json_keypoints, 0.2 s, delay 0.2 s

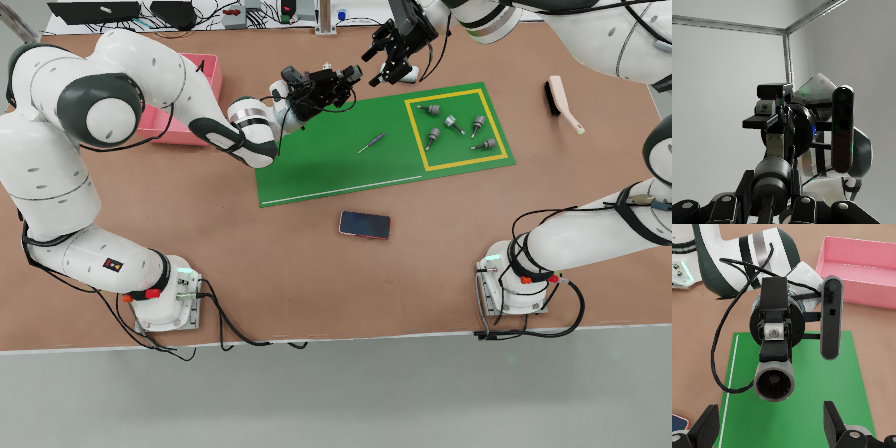R 428 -85 370, -11 70 -70, 99 15 -1, 76. L 423 -46 365, 14 -83 54, -9 54 84, 30. Camera -174 26 1018, 31 -2 -95, -4 -100 1
{"right": {"points": [442.0, -169.8, 454.6, 380.7, -92.8, 370.7, 475.8, -77.9, 370.1]}, "left": {"points": [406.9, 53.4, 300.1, 421.2, -32.8, 386.1, 425.5, -59.5, 344.1]}}

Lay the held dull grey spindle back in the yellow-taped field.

{"right": {"points": [438.4, -139.7, 497.9, 383.9, -101.0, 387.3, 478.6, -86.1, 387.4]}, "left": {"points": [407.0, 53.5, 300.1, 422.5, -40.8, 373.5, 424.2, -51.5, 356.6]}}
